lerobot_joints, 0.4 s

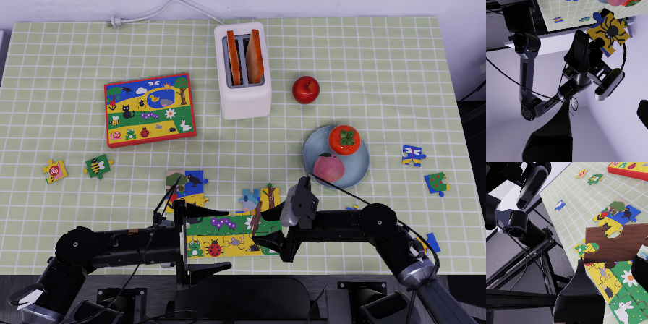R joints 19 73 -38 71 57 -73, 182 -46 186, 3 85 -53, 80 -34 -50, 56. L joints -18 62 -39 -85 65 -64, 157 32 291, 6 -98 -20, 98 3 18, 79. Camera 149 -3 848, 25 -1 -97, -2 -100 0
{"right_j1.pos": 19.4, "right_j2.pos": 72.9, "right_j3.pos": -38.2, "right_j4.pos": 71.4, "right_j5.pos": 57.0, "right_j6.pos": -72.9, "right_grip.pos": 56, "left_j1.pos": -18.4, "left_j2.pos": 61.6, "left_j3.pos": -39.3, "left_j4.pos": -85.1, "left_j5.pos": 64.6, "left_j6.pos": -64.1, "left_grip.pos": 79}

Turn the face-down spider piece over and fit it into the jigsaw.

{"right_j1.pos": 21.8, "right_j2.pos": 68.1, "right_j3.pos": -40.5, "right_j4.pos": 84.1, "right_j5.pos": 62.0, "right_j6.pos": -111.7, "right_grip.pos": 50, "left_j1.pos": -16.5, "left_j2.pos": 60.0, "left_j3.pos": -39.1, "left_j4.pos": -89.0, "left_j5.pos": 66.6, "left_j6.pos": -65.8, "left_grip.pos": 80}
